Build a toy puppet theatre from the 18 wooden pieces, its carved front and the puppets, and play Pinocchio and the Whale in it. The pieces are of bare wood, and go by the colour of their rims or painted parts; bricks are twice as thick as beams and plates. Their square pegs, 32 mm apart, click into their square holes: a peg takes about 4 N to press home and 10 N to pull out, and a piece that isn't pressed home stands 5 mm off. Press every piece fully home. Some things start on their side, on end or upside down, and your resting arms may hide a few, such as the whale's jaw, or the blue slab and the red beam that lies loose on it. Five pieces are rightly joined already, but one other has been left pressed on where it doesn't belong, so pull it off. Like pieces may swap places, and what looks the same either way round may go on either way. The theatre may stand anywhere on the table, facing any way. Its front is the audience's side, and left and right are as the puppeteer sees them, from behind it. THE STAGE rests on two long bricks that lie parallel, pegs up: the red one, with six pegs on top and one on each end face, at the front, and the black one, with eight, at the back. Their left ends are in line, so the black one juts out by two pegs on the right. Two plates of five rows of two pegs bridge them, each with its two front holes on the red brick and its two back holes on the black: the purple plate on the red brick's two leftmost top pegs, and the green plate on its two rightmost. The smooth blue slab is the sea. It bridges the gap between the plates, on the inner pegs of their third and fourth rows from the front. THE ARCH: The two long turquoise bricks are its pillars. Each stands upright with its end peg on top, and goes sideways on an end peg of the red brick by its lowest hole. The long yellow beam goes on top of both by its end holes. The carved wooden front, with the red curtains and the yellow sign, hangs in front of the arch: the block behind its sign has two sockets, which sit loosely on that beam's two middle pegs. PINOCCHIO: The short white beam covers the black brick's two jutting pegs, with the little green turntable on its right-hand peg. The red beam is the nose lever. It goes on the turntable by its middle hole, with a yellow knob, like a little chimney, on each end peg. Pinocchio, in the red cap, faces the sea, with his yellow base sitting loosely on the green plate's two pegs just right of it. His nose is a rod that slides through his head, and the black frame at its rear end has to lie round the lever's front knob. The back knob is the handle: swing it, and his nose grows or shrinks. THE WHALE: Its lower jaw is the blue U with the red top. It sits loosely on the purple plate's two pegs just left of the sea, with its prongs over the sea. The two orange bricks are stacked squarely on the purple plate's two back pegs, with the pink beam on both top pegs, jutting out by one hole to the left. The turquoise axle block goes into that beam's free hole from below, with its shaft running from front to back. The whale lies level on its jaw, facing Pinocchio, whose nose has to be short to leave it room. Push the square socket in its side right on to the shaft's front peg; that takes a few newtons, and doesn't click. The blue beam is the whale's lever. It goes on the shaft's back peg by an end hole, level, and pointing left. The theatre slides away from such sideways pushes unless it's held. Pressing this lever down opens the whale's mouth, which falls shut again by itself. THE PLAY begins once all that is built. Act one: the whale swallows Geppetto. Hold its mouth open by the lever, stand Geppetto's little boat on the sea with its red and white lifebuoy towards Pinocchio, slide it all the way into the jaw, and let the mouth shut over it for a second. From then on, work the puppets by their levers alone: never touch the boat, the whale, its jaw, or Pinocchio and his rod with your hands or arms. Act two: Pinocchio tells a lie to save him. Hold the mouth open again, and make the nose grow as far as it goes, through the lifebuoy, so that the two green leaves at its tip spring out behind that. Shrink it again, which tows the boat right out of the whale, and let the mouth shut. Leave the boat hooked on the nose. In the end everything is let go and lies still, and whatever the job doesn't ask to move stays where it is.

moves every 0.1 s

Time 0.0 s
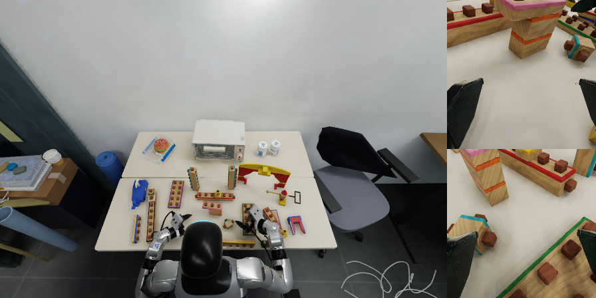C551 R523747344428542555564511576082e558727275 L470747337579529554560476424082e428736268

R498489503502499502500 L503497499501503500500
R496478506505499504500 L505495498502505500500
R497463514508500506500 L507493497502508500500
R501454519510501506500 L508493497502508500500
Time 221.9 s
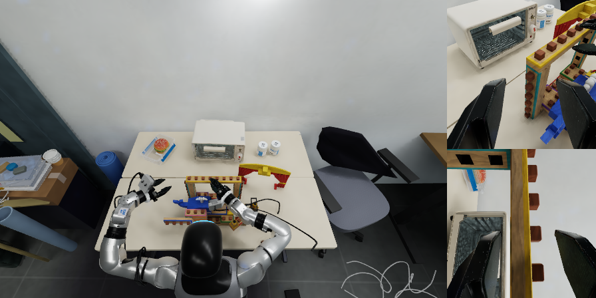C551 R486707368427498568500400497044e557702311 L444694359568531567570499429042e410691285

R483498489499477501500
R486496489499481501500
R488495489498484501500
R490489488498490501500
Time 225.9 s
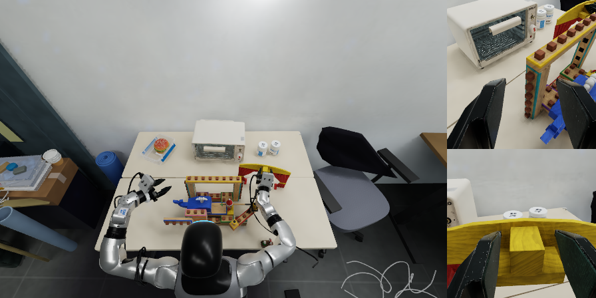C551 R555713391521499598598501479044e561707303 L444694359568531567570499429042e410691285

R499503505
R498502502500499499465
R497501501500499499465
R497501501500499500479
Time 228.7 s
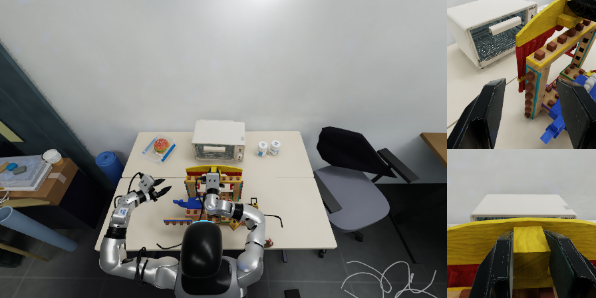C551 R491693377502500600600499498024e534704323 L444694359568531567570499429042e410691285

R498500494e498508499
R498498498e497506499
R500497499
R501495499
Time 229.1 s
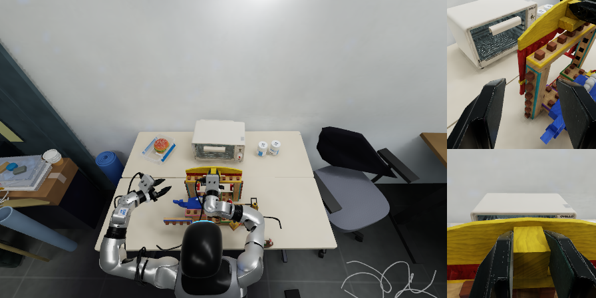C551 R491694376502500600600499498024e533705323 L444694359568531567570499429042e410691285

R500497499
R500498500
hold
hold
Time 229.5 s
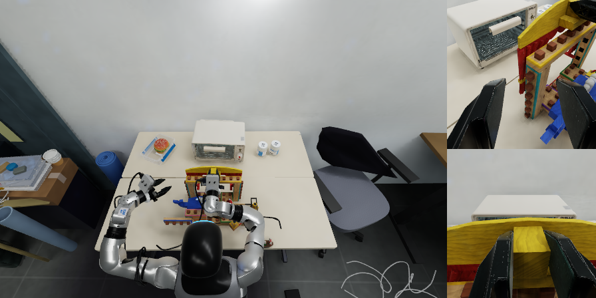C551 R491693376502499600600500498024e533705323 L444694359568531567570499429042e410691285

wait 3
R500501499
R499501497
R499502496
R499502496
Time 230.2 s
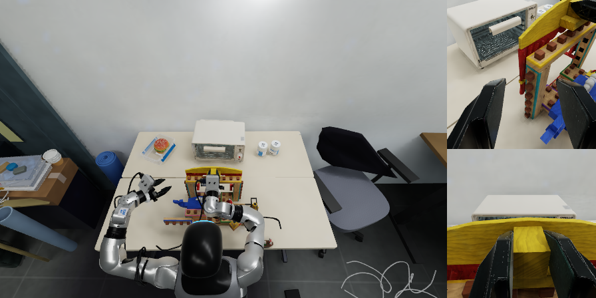C551 R491693376502499600600500498024e533706323 L444694359568531567570499429042e410691285

R499502496
R498502496
R498503497
R498503498e497509498
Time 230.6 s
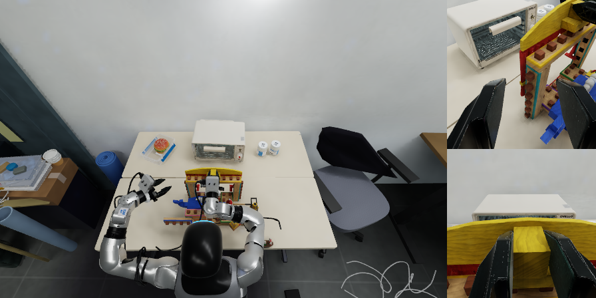C551 R491694375502499600600500498024e533706323 L444694359568531567570499429042e410691285

R499503499e497510498
R500502499
hold
hold
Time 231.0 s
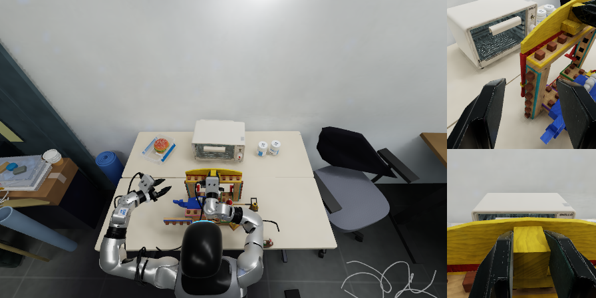C551 R491695374502499600600500498024e532709322 L444694359568531567570499429042e410691285

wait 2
R499503500499499500490
R499505500498499500490
R499507500497499499490
R500508500497500499490
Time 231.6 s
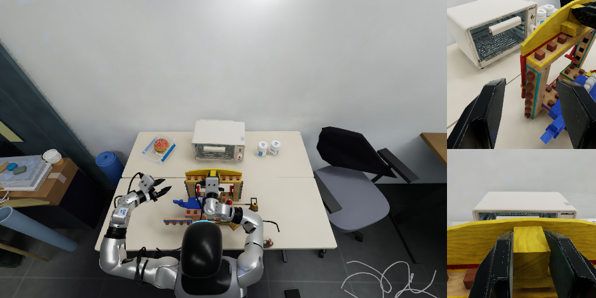C551 R490695374501500600600499499024e532709322 L444694359568531567570499429042e410691285

R500510500497500499490
R500512500496500499490e497510497
R500513500496500499490e496512496
R501508501
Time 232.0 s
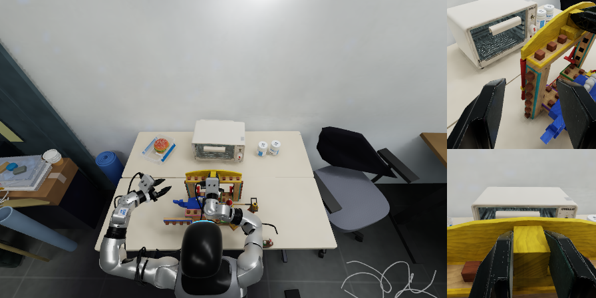C551 R490697374501502600600500499024e532711321 L444694359568531567570499429042e410691285

R500508500
R500510500
R500509500
R500509500
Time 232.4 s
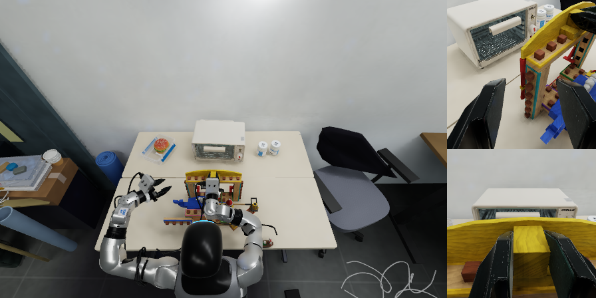C551 R490697374501501600600500499024e531712321 L444694359568531567570499429042e410691285

R500510500497500498490
R500510500497500498490
R500510500497500498490
R500509500497500498490
R500509500497500498490
R500509500
R500503500499500499490 L501495493501504504500
R500497500501500500490 L503491486502508509500
R500498500500500500521 L503500477499513517463
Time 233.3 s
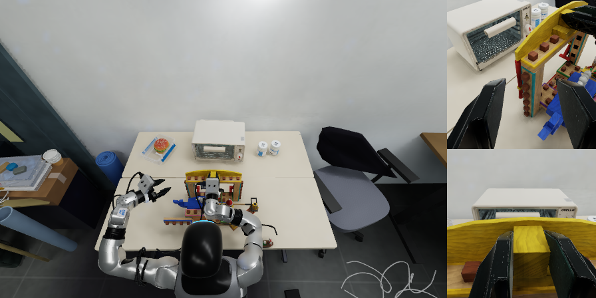C551 R490697374502501600600500498026e531712321 L445691355570534563566505425036e410689284

R500499500500500500521 L503514472494516523463
R499499500500500500514e496506498 L499536467488517528477
Re495507498 L495550466484516531500
R500496495501495500500 L493558467482515529500
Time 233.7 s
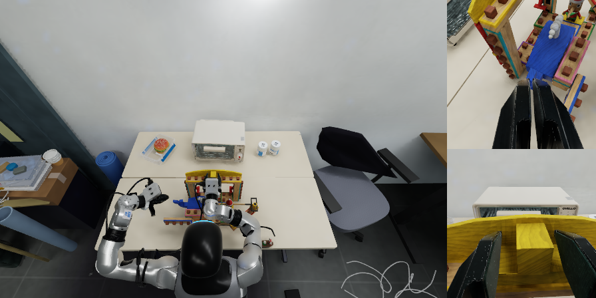C551 R490698374501501600600500499043e531714320 L446703344565564541545511412002e411686282

R501493489501489500500 L493556470483515526500
R497494484500484500500 L492550475484512521500
R495493483499483500500 L493543479487510516500
R496493482500486500500 L494534485490506511500
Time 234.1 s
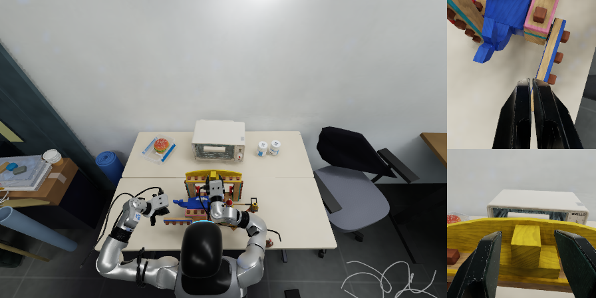C551 R491695370486500599599499514043e538713319 L444719335553583519530503405002e411686282

R498494481500489501500e509505494 L495527488492505509500
R502496483504485500500e520509486 L497514494496503505500
R505495485508480499500 L498508497498501503500
R513498483511473495500 L498503499
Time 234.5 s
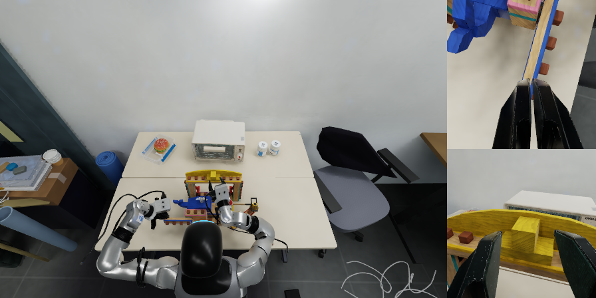C551 R493695364466497594594497534043e547715312 L443724332549586513526500403002e411687283

R516499479511468493500 L498502500
R524506473510465487500 L498502500
R526507469509464485500 L498502500
R533512466508466480500 L499502500
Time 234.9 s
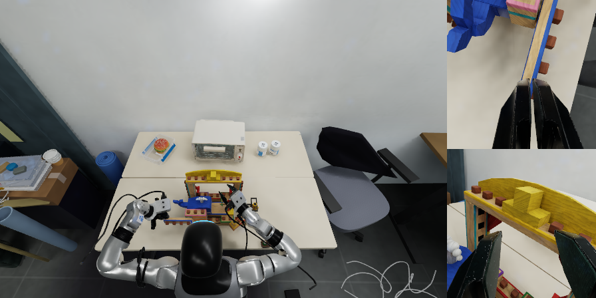C551 R503702355432501573571480567043e566710291 L443724332548587513526500403002e411687282

R538514465507468478500
R543520465506471474500
R546523466504473472500
R550529466501476470500
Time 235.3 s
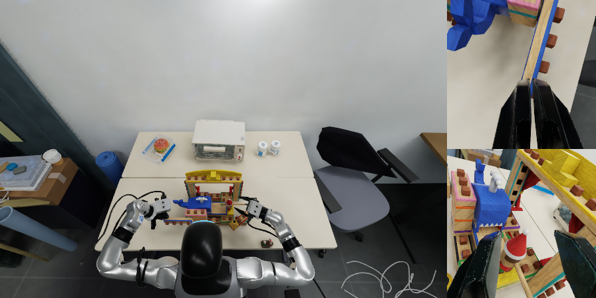C551 R517712342413523544533461586043e570702278 L443724332548587513527500404002e411687282

R553533466498480469500
R554535465492485469500
R555536464488488469500
R553535465483493472500
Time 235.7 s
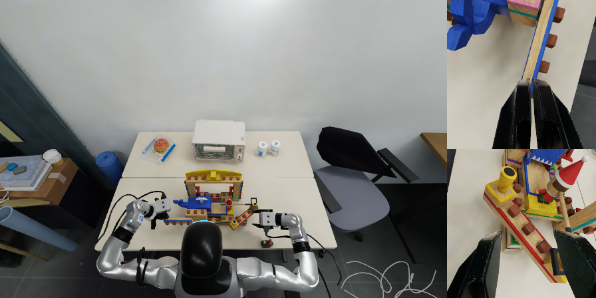C551 R536725329422558522501464593043e571698273 L443724332548587513527500404002e411687282

R551533465481497474500
R545529468481501478500
R540524471482503481500e499480495
R531518478486504485500e499479498
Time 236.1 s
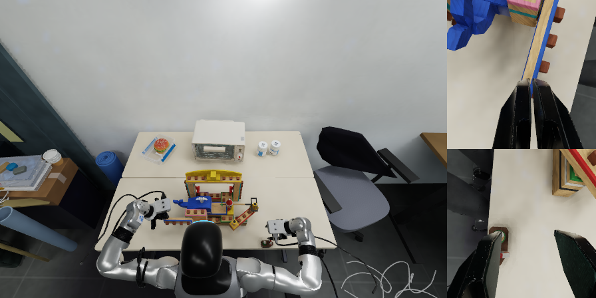C551 R551736318440580505492488599043e570694271 L443724332548587513527500404002e411687282

R524513482488504489500
R517508490493504493500
R516507490493504493500
R511505493495503496500
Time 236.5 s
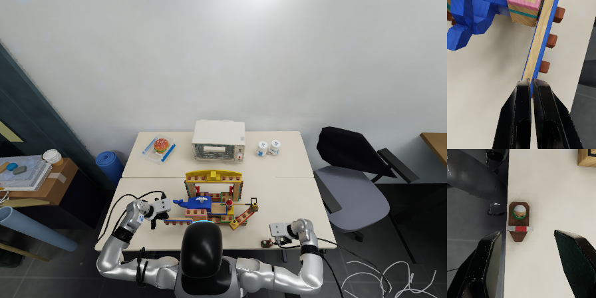C551 R556739314449586500494497600043e570690271 L443724332548587513527500404002e411687283

R506502496497503498500e499492501
R503500498e499492501
R502499499
R501498502
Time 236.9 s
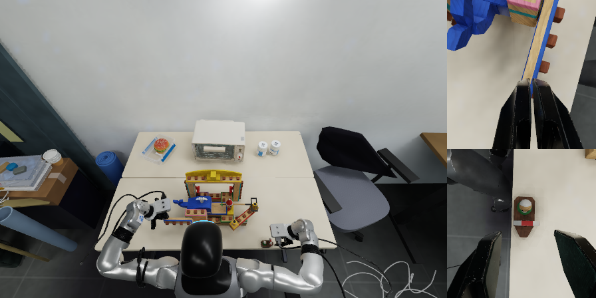C551 R557739313450587498494499600043e570689271 L443724332548587513527500404002e411687283

hold
hold
hold
hold
